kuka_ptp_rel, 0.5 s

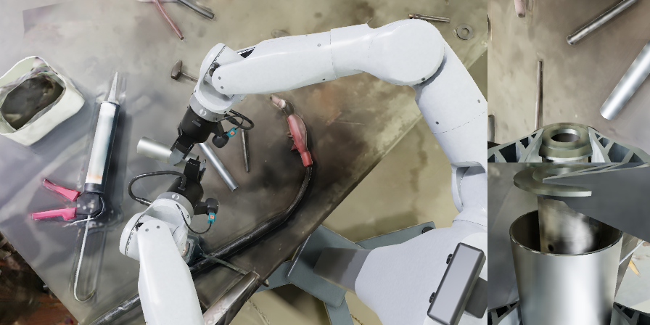R joints 15 -63 -35 -66 -16 -44 0, 563 2 172, 19 71 -67, -13 70 70, 40. L joints -19 -56 33 -81 -4 -39 -21, 506 -5 175, 12 -69 -71, -11 70 -70, 23. Camera 340 89 1055, 9 -17 -98, -87 -49 0

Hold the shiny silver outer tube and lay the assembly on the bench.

R: GRIP(0.0)
L: PTP_REL {A1 0.21, A2 -0.40, A3 -0.02, A4 0.95, A5 -0.05, A6 -0.46, A7 0.06}
L: GRIP(0.0)
